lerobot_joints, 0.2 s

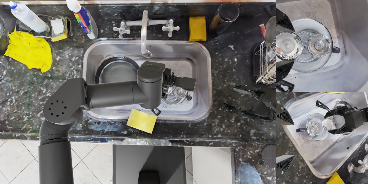R joints -106 -108 99 -133 -57 44 46, 370 -313 282, 35 54 -76, 84 -54 1, 67. L joints -88 10 -95 -94 34 65 -50, 419 -83 140, -5 -20 -98, -98 22 1, 65. Camera 291 -3 1017, 13 6 -99, 0 -100 -6
{"right_j1.pos": -106.4, "right_j2.pos": -108.0, "right_j3.pos": 98.8, "right_j4.pos": -133.4, "right_j5.pos": -56.6, "right_j6.pos": 44.0, "right_j7.pos": 45.6, "right_grip.pos": 62, "left_j1.pos": -88.0, "left_j2.pos": 9.8, "left_j3.pos": -95.4, "left_j4.pos": -93.6, "left_j5.pos": 34.0, "left_j6.pos": 64.9, "left_j7.pos": -49.8, "left_grip.pos": 60}

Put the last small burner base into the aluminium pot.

{"right_j1.pos": -106.4, "right_j2.pos": -108.0, "right_j3.pos": 98.8, "right_j4.pos": -133.4, "right_j5.pos": -56.6, "right_j6.pos": 44.0, "right_j7.pos": 45.6, "right_grip.pos": 63, "left_j1.pos": -87.5, "left_j2.pos": 9.0, "left_j3.pos": -95.9, "left_j4.pos": -92.4, "left_j5.pos": 33.5, "left_j6.pos": 64.0, "left_j7.pos": -49.8, "left_grip.pos": 22}
